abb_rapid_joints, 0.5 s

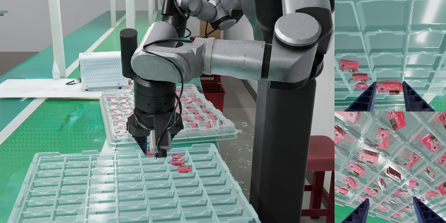R joints -26 -53 26 -129 -55 87 92, 316 -154 111, 16 20 -97, -80 60 0, 58. L joints -14 54 -5 -97 75 86 -21, 325 297 63, 3 -33 -94, 99 13 -1, 36. Camera 283 1198 464, 1 -95 -32, -100 -1 0
T_ROB_R: MoveAbsJ [-26.0,-52.5,26.4,-128.7,-55.3,86.9,92.4], vmax, fine, tool0;
T_ROB_R: g_MoveTo 57.7;
T_ROB_L: MoveAbsJ [-14.0,54.4,-5.4,-96.6,75.2,86.2,-21.1], vmax, fine, tool0;
T_ROB_L: g_MoveTo 36.3;

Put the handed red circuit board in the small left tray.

T_ROB_R: g_MoveTo 58.4;
T_ROB_L: MoveAbsJ [-10.4,56.4,-2.3,-98.8,74.6,86.3,-20.9], vmax, fine, tool0;
T_ROB_L: g_MoveTo 26.0;
